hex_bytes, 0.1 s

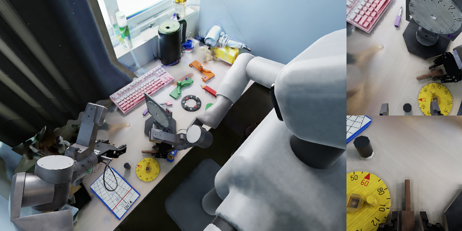R -81 782 282, -71 70 2, 2 -1 100, 29. L -194 556 223, 16 79 60, 96 0 -27, 57. Camera 798, 0 85 52, 100 0 0

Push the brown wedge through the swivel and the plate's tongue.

800800800800800800FFF8008008008008008002EC
